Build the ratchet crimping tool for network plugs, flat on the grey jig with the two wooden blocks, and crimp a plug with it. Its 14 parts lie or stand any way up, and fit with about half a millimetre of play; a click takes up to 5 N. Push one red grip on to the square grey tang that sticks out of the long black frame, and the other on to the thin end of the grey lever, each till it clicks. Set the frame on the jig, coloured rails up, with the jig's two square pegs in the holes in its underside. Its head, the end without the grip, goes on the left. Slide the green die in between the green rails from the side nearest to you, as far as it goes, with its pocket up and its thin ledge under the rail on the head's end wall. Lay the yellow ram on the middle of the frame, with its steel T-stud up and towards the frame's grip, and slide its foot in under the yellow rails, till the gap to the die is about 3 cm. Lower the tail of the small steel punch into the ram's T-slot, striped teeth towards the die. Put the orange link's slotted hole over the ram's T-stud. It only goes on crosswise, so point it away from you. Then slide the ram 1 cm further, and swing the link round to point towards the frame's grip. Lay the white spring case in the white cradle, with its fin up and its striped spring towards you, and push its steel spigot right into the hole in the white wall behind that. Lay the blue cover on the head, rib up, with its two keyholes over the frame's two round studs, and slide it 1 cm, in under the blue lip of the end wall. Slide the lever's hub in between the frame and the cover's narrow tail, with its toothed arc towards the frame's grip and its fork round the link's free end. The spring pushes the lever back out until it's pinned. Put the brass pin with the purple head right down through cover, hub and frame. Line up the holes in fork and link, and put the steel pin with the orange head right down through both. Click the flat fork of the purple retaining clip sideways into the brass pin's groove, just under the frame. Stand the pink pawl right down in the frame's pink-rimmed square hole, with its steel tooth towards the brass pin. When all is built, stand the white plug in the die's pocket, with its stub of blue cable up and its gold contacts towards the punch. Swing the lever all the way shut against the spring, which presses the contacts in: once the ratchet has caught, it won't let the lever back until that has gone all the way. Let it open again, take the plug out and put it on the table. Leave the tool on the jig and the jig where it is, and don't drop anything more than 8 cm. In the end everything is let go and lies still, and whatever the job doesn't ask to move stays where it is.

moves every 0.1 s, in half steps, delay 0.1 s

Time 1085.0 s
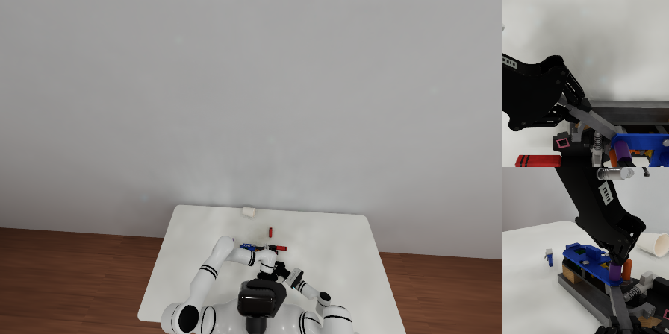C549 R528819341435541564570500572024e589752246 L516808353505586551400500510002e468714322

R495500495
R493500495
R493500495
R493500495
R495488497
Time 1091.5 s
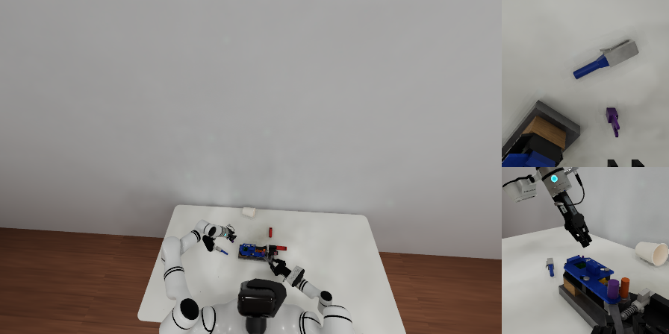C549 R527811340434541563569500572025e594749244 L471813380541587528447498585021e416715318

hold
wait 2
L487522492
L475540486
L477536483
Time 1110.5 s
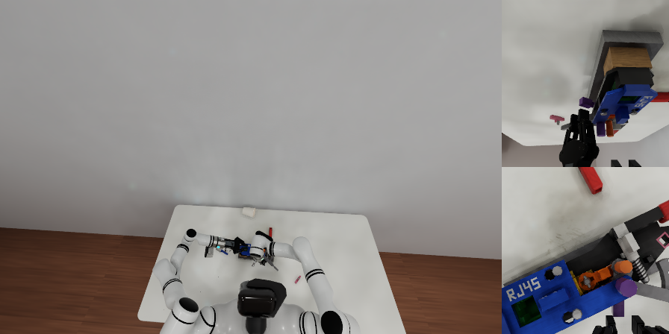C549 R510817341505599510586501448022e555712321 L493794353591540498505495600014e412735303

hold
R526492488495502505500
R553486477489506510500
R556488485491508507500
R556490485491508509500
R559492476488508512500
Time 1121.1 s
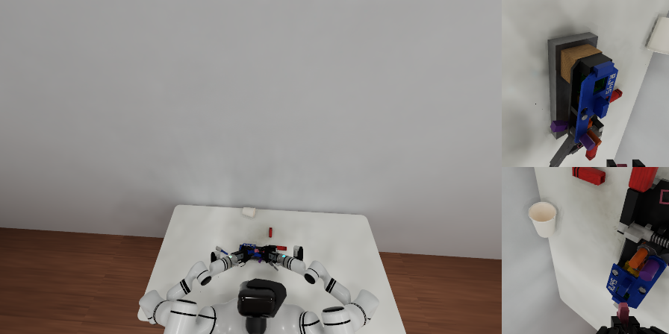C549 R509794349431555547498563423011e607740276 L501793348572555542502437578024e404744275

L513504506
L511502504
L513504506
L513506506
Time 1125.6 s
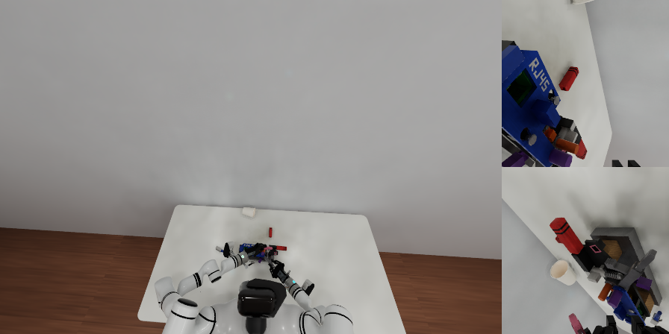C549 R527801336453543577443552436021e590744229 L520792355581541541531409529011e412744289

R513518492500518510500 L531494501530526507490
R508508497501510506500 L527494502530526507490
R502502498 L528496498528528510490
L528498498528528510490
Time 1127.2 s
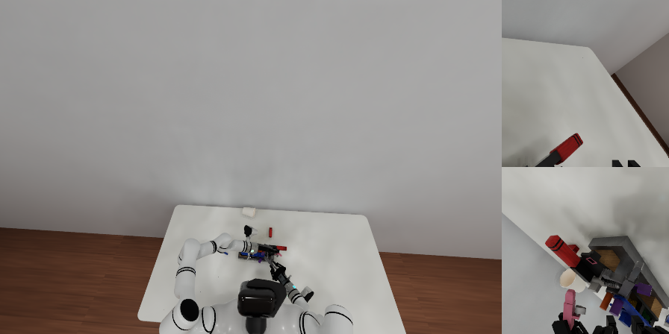C549 R528803334457540581436549441021e588744227 L537797350583556500543437436011e433723321

L510508500522528521490e537478514
L506512501524528523490
L506510501524526521490
L505508505524524523490
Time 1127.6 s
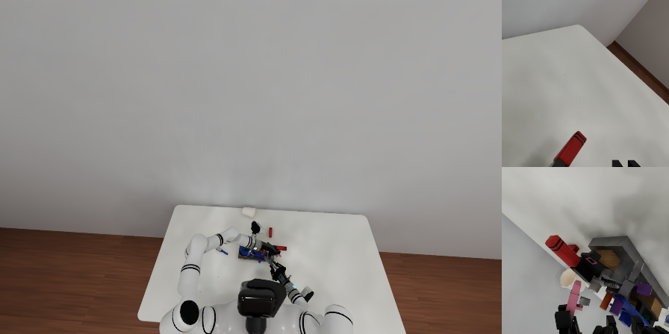C549 R528803334457540581436549441021e588744227 L538799350573568495537454419011e441717325

L505508503522524523490
L507504507522524523490e542472508
L505508507522522525490e541474504
L501512508524522526490
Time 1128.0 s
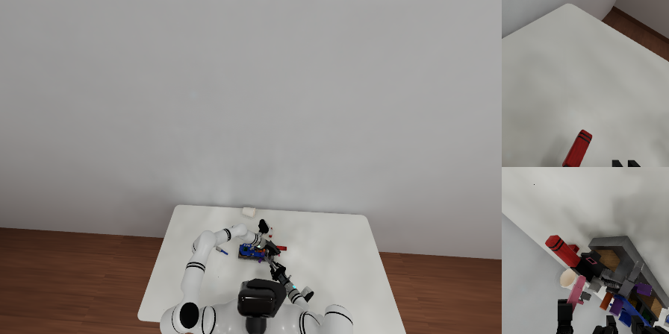C549 R528803334457540581436549441021e588744227 L538802351557582496529475408011e452709327

L502510510524520526490
L503504516524518525490
L503502516524516523490
L504500514519512519490e532488495
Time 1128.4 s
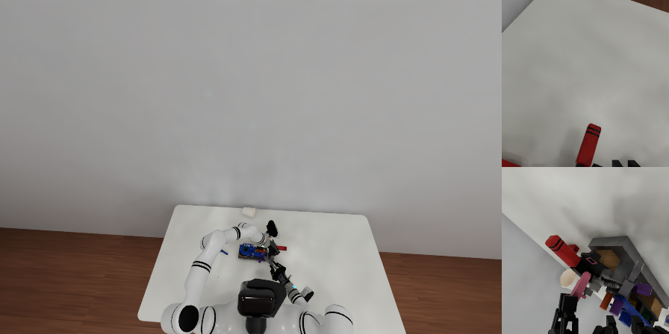C549 R528803334457540581436549441021e588744227 L537804353543590503522493403011e459704326

L504502510514510514490e523498494
L497512507509506509490
L501512504
L503512504
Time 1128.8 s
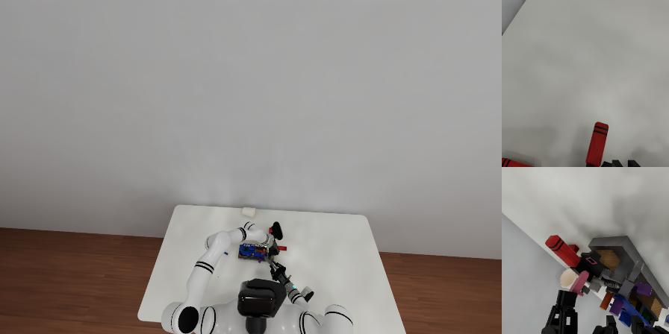C549 R528803334457540581436549441021e588744227 L538805354537593507518501402011e463704326

L500514502e493530497
L500514500e491534497
L494518503
L498510500
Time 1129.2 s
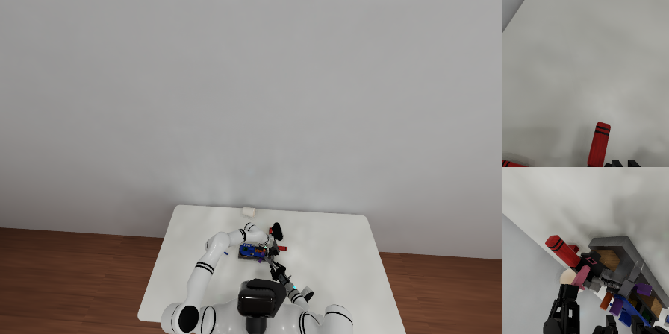C549 R528803334457540581436549441021e588744227 L537808355537593508517501402011e462708325

hold
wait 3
L500502502
L500508502
L500510502
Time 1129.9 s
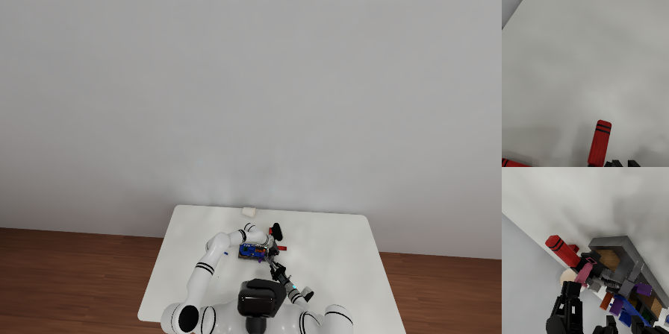C549 R528803334457540581436549441021e588744227 L537809355537592508518501402011e463709325

L500512498
L500510498e495524495
L500510500e495526495
L494512499
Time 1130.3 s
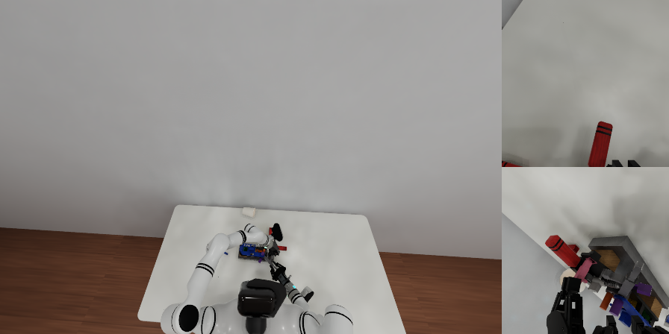C549 R528803334457540581436549441021e588744227 L538810355538592508518501402011e462712324

L493510497
L493510497
L491510495
L491510495
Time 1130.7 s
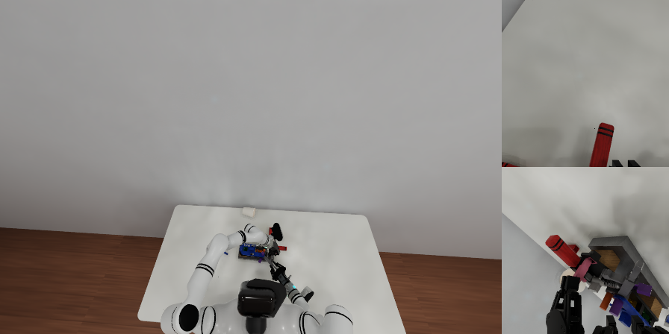C549 R528803334457540581436549441021e588744227 L539810355539592508518501402011e462713324

L491510495
L491510495
L491510495
L491510495
L491510495
L491510495
L491510495
L491510495
L493506497
L496500499
L498496498500500500490
L500492498
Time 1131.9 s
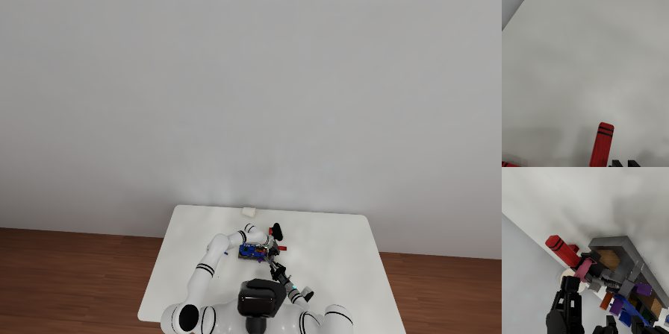C549 R528803334457540581436549441021e588744227 L539810355538592507518500402011e462713324

L496490501502500498490
L490490502e475500506
L490494502e480504503
L492500503
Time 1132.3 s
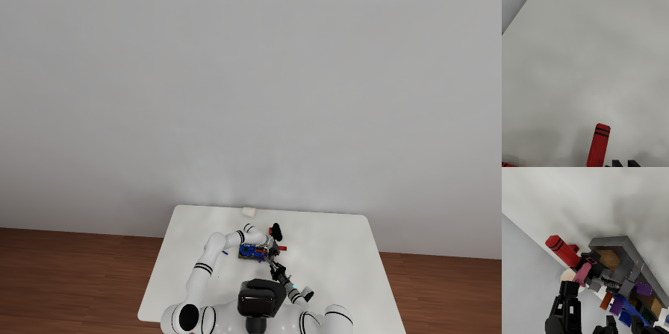C549 R528803334457540581436549441021e588744227 L538808355539592508518501402011e459712325

hold
hold
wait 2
L500504500500502498490
L500508500
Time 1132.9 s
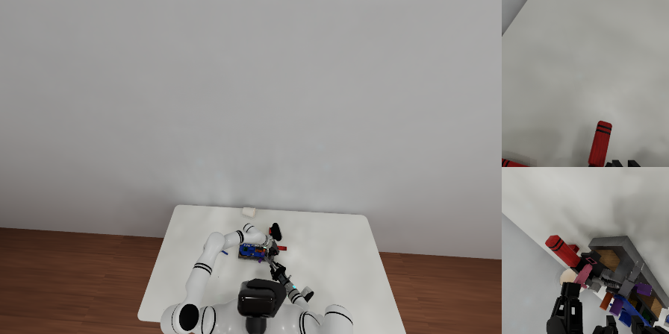C549 R528803334457540581436549441021e588744227 L538808355540591508517501401011e459713325

L498512498500500498490
L502510498
L500512498
L500512500
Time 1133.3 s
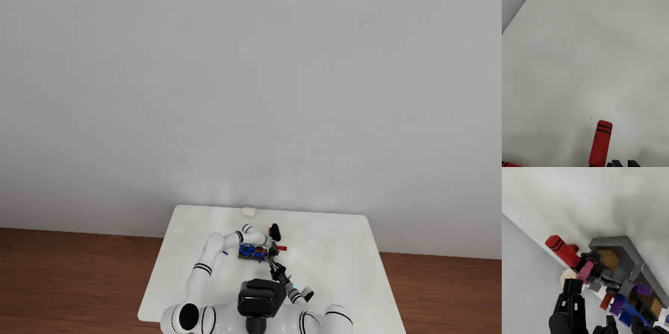C549 R528803334457540581436549441021e588744227 L537810355540591508517501401011e458714324

L500508500
hold
hold
hold
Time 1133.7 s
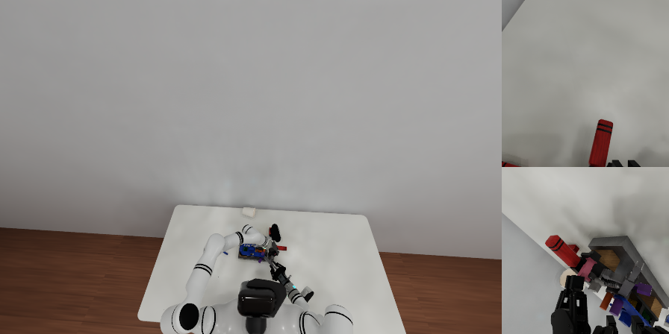C549 R528803334457540581436549441021e588744227 L538811355541591508517501401011e459716324

L500506500
L500512500
L500514500
L500514500500498498490
L500508500
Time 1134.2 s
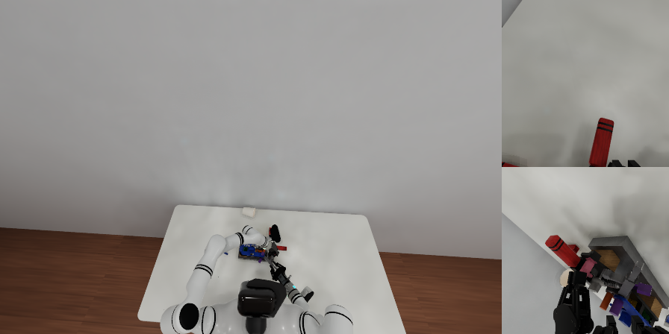C549 R528803334457540581436549441021e588744227 L538814355541591508517501402011e459717323

hold
hold
hold
L500500500500500500514
L500500500500500500509
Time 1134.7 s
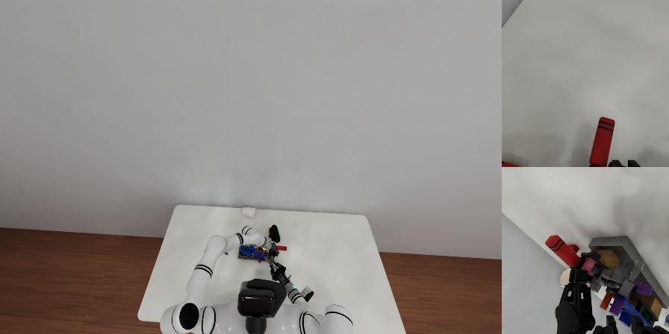C549 R528803334457540581436549441021e588744227 L538814355541591508518501402012e459717323

L500488500500500500507
L500478500
L501460504
L499450504
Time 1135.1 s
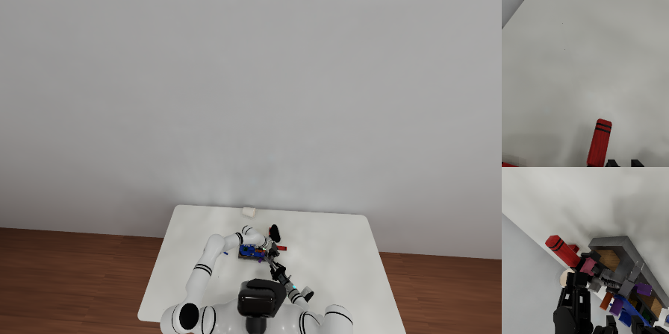C549 R528803334457540581436549441021e588744227 L538810354541591508518500402020e458715324

L499464506
L497486507
hold
hold
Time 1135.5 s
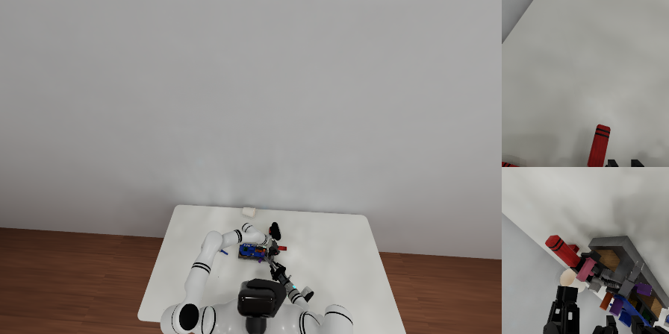C549 R528803334457540581436549441021e586744226 L538806355541591508518501402020e454710326

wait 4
R501498518490508504500 L470496493502500502500
R502496536483514505500 L441490485504498501500
R493488533485514508500 L442488495
R493492530485514508506 L444486503504498501500
R497498535483514507506 L436486492505498503500
